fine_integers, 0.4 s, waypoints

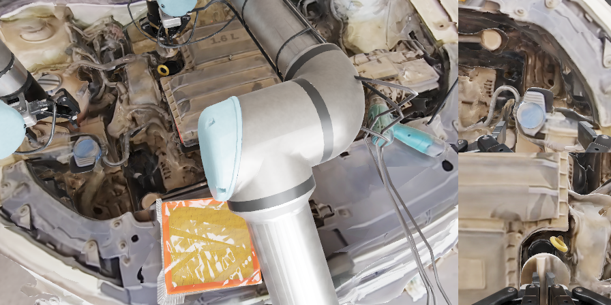R 770 69 159, 16 7 -98, -34 94 1, 10. L 460 290 164, 6 -3 -100, -40 91 -5, 86. Camera 45 -94 761, 52 -1 -86, 0 -100 0
76971,6864,15869,-5051,29277,628,1032,45989,29022,16368,-6387,30247,-582,8573

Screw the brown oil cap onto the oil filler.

76910,6956,10693,-5331,30972,59,13,45974,29026,16344,-6386,30241,-589,8606
